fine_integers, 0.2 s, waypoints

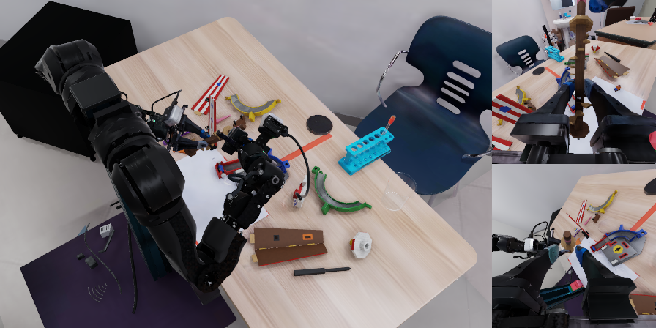R 262 -25 269, 25 87 -43, 58 -49 -65, 29. L 226 64 179, 68 -71 -19, -73 -67 -13, 14. Camera -98 -572 1094, 33 47 -82, 83 -56 1
26186,-2537,26853,-20186,-5005,-6533,2872,22582,6375,17891,19165,-9752,16681,1417

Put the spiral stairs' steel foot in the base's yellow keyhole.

26312,-1660,26255,-20078,-4953,-6408,2944,22580,6352,17864,19165,-9752,16680,0
